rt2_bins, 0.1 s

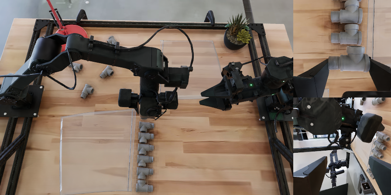R -50 -154 188, -16 97 -17, 1 -17 -98, 59. L -43 9 53, -27 3 -96, 3 100 2, 53. Camera -289 18 749, 39 -1 -92, 1 -100 1

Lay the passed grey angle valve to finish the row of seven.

0 128 128 128 128 128 128 66 128 128 123 128 126 128 217
